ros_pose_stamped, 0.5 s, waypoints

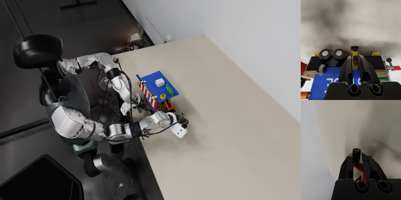R 460 -160 53, 78 6 -62, -61 -8 -79, 15. L 322 0 38, 51 6 -86, -10 100 1, 9. Camera 117 -545 792, 26 58 -77, 92 -40 0
right_pose: {position: {x: 0.4598, y: -0.1602, z: 0.0532}, orientation: {x: -0.669, y: 0.601, z: -0.303, w: 0.315}}
right_gripper: {position: 0.0146}
left_pose: {position: {x: 0.3216, y: -0.0005, z: 0.0379}, orientation: {x: -0.045, y: 0.963, z: 0.017, w: 0.266}}
left_gripper: {position: 0.0092}

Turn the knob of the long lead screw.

right_pose: {position: {x: 0.4522, y: -0.1604, z: 0.0555}, orientation: {x: -0.670, y: 0.603, z: -0.299, w: 0.312}}
right_gripper: {position: 0.0271}
left_pose: {position: {x: 0.3155, y: -0.0012, z: 0.0378}, orientation: {x: -0.044, y: 0.962, z: 0.017, w: 0.268}}
left_gripper: {position: 0.0000}
